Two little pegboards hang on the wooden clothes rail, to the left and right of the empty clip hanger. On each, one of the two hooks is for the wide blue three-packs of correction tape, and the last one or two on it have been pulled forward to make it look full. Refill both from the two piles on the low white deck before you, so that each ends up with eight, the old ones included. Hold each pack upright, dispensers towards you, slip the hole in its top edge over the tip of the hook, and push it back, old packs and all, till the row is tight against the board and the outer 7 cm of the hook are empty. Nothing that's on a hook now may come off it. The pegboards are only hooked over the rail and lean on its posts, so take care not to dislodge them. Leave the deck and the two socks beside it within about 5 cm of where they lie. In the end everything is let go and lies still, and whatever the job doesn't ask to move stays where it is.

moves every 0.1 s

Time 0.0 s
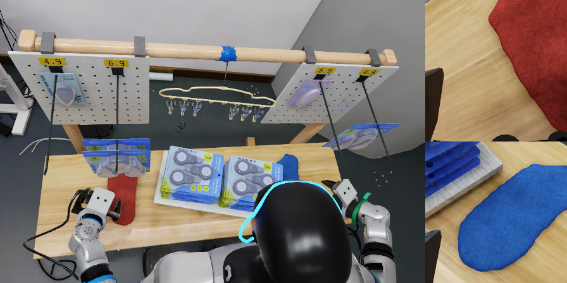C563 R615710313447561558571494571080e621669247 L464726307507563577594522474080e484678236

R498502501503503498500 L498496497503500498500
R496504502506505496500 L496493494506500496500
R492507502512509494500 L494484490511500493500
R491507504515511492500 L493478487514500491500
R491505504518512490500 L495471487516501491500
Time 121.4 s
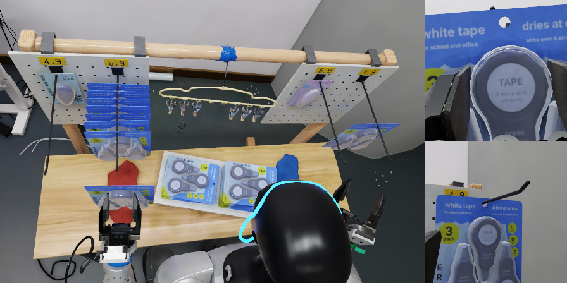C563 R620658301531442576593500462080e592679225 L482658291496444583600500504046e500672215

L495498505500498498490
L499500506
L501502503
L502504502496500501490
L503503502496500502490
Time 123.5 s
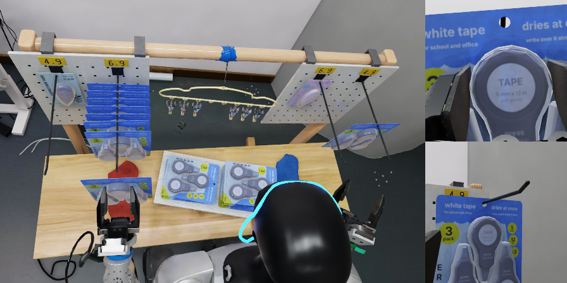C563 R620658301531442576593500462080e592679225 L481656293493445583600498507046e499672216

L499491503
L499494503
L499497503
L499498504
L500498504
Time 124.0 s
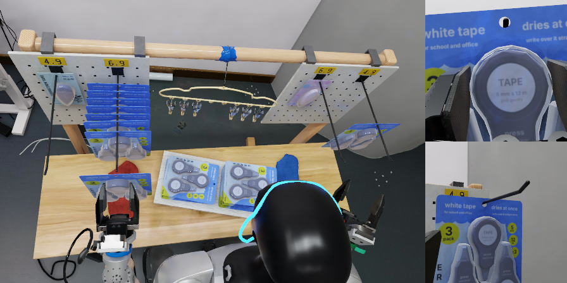C563 R620658301531442576593500462080e592679225 L481655295493445583600497507046e498672216

L500498505
L500498505
L500498505
L500500505
L500501506
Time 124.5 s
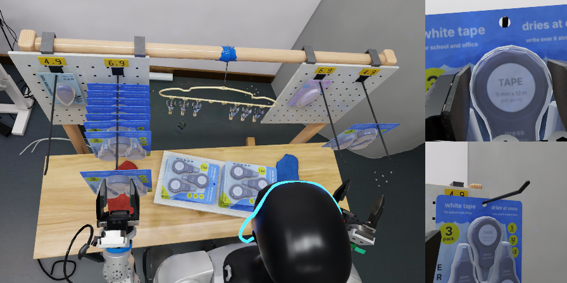C563 R620658301531442576593500462080e592679225 L481654297493445583600498507046e497673217

L499502506
L499502506
L499502504
L500501502
hold
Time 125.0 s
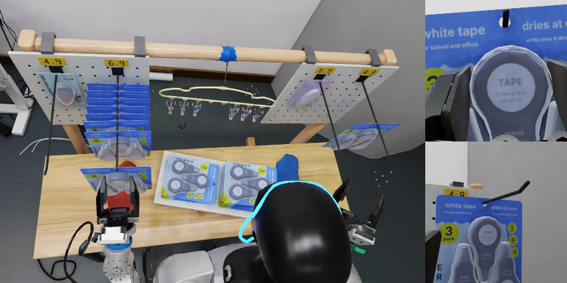C563 R620658301531442576593500462080e592679225 L481655298493445583600498507046e497675219

hold
L500501505
L500503509
L499503517501500501490
L499502522
L498501526501500501490
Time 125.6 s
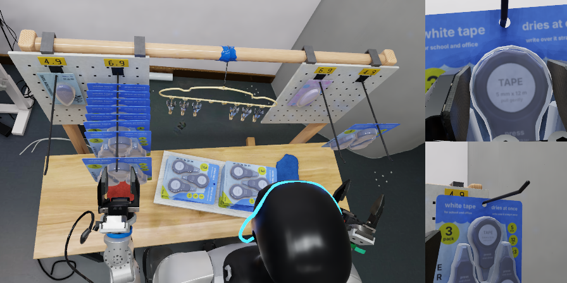C563 R620658301531442576593500462080e592679225 L480655304494443582600499506046e495678224

L498502526
L498503520
L499502517500500500490
L499501514
L499501514
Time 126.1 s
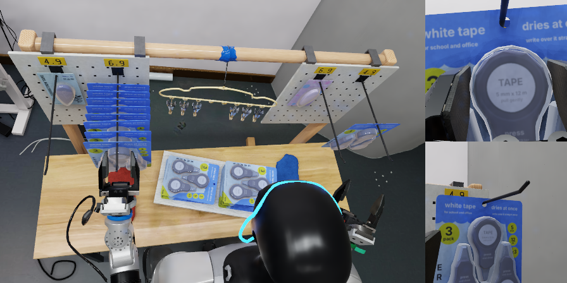C563 R620658301531442576593500462080e592679225 L479656312494443582600499507046e493682231

L499501511
L499501511
L499501509
L500501509
L500501509
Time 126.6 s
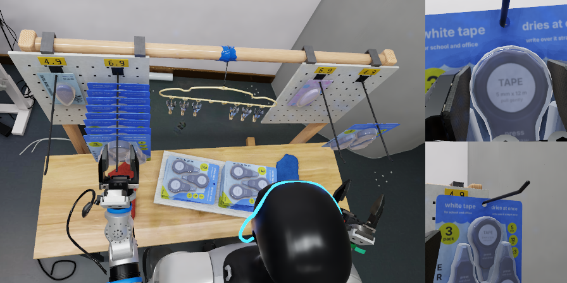C563 R620658301531442576593500462080e592679225 L479656315494442582600499507046e492683234

L500501509
L500501506
L500501504
L500501502
L500501502
L500501502
L500501502
L500501502
L500501502
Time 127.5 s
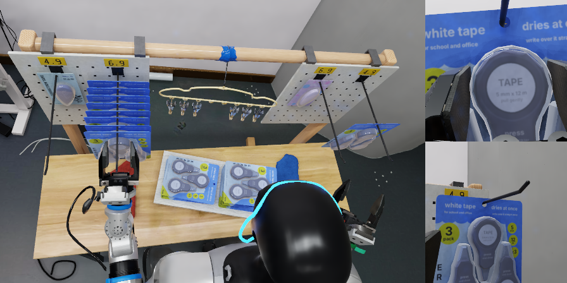C563 R620658301531442576593500462080e592679225 L479656317494443582600499507046e491684236

hold
hold
L500500503
L500500505
L500500507
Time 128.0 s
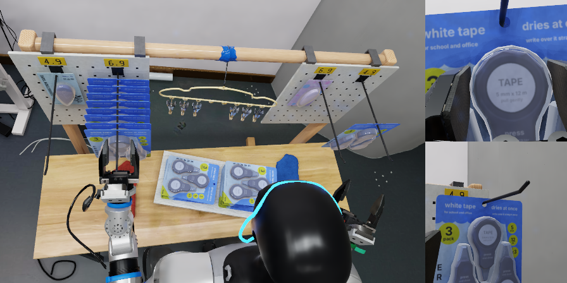C563 R620658301531442576593500462080e592679225 L479656318494443582600499506046e491684237

L500501507
L499501507
L500500507
L500501507
L500501508
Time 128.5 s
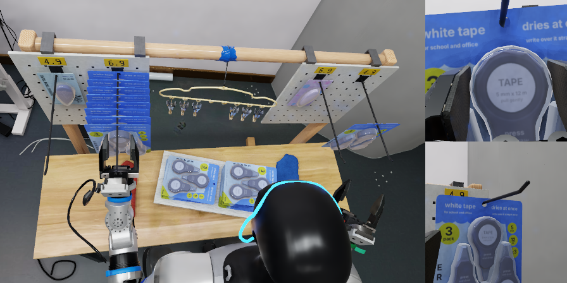C563 R620658301531442576593500462080e592679225 L478656321494443582600499506046e491685240

L500501508
L500500500
L500500500
hold
hold
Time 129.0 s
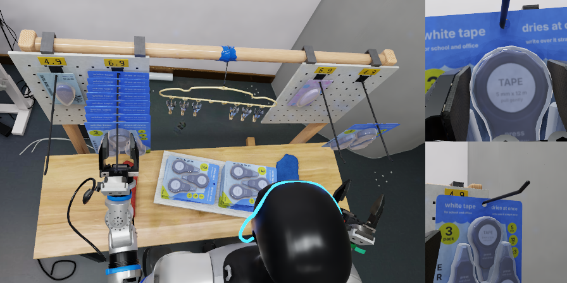C563 R620658301531442576593500462080e592679225 L478656322494443582600499507046e491685241

hold
L500500500501500500518
L500499500501500500518
L499499500501500500514
hold
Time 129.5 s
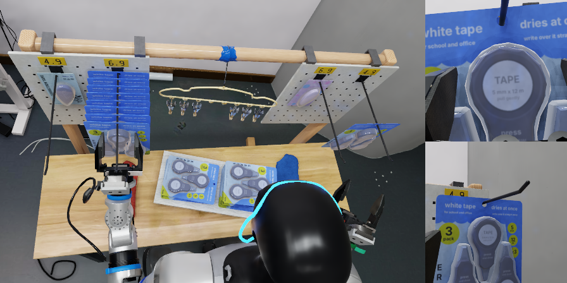C563 R620658301531442576593500462080e592679225 L478656322494443582600499506063e491685241

hold
hold
hold
L500501493
L501502486
L516505486500502502500
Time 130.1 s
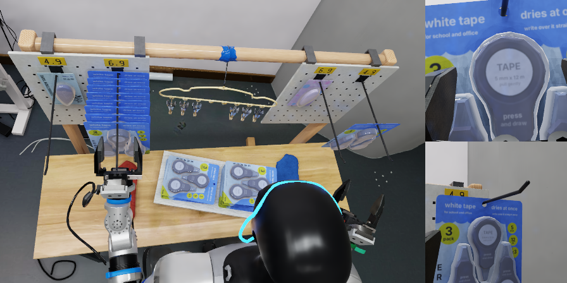C563 R620658301531442576593500462080e592679225 L478658320494445583600499507064e491685239

L532502490500506505500
L535503495499507506500
L539504497498508507500
L542507498497508507500
L546508498497509507500
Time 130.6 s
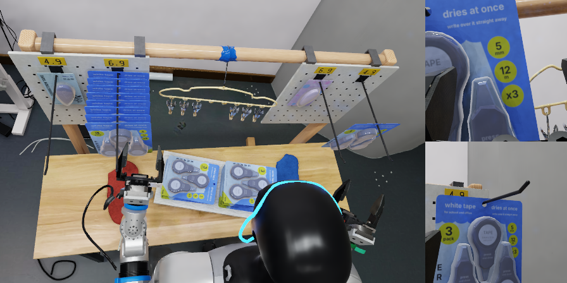C563 R620658301531442576593500462080e592679225 L493661319506448585600507497064e495685235

L533505498498507505500
L533506499497507505500
L537508499496508506500
L544510500495510507500
L532506499497508505500
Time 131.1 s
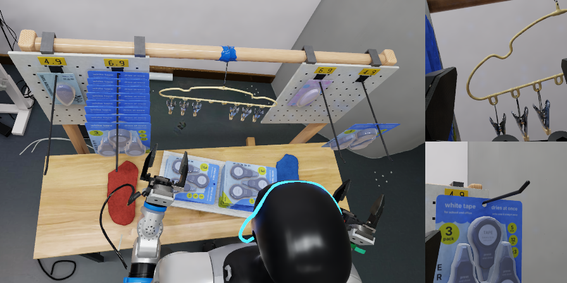C563 R620658301531442576593500462080e592679225 L507665320520455587598515485064e497686235

L532507500497508506500
L537508500496509507500
L543511501494511508500
L544512501494512509500
L545514502493513510500
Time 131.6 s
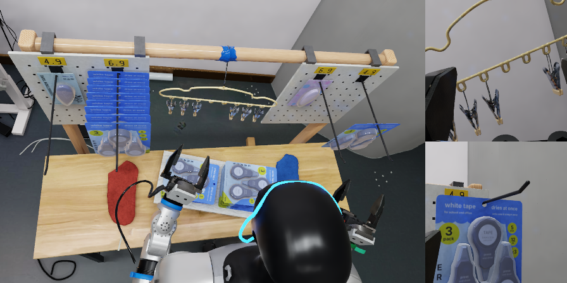C563 R620658301531442576593500462080e592679225 L521669321534464587593523472064e498687236

L539513501494511509500
L538514502493512510500
L540517503492513511500
L532513501494511509500
L531515501493512510500
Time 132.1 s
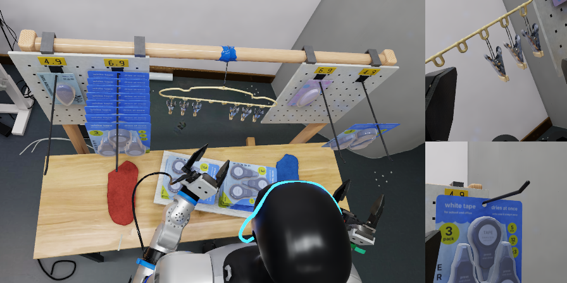C563 R620658301531442576593500462080e592679225 L537677324554482582582533453064e497688244

L533517502492513511500
L536519504491515513500
L535522503489516514500
L533523502488516514500
L531522501488516514500
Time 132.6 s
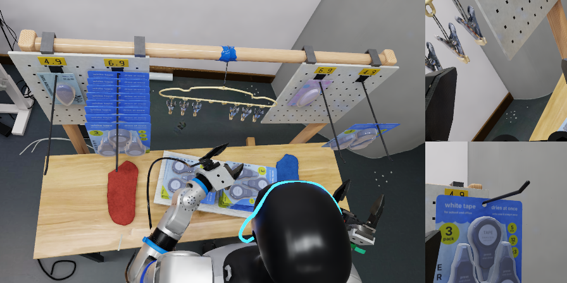C563 R620658301531442576593500462080e592679225 L550685327572506569563538432064e497689255

L529522499488515514500
L528520499489515514500
L526519497488515515500
L525518496488515515500
L523517494488514515500
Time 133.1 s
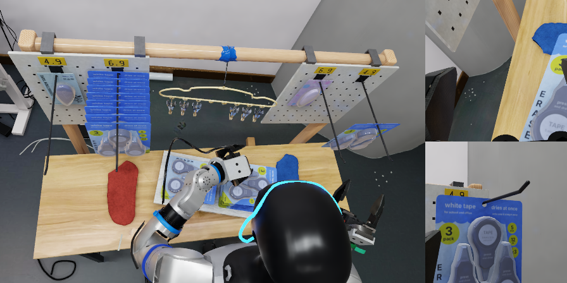C563 R620658301531442576593500462080e592679225 L560692328580533549538536415064e499686270

L522517493488514515500
L522515491488514515500
L521515491488513515500
L520515489488513516500
L519514488488513516500
